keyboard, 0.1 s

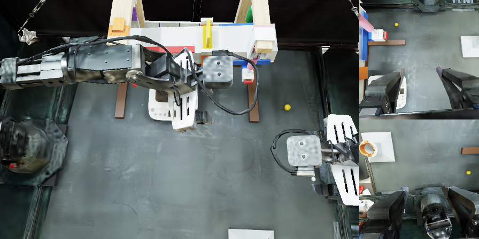R 268 558 106, -16 99 2, 3 -1 100, 60. L 63 548 239, 63 78 0, 0 0 -100, 59. Camera 836, 0 93 36, 100 0 0

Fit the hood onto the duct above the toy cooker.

L> d1 f3 s8
